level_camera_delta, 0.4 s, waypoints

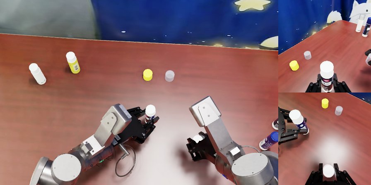R 139 886 222, -28 82 50, 87 0 49, 24. L 28 895 284, 74 34 58, 61 0 -79, 24. Camera 966, 0 93 36, 100 0 0

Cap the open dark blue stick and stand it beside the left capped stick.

R640443535500492500476 L666500503500515500476
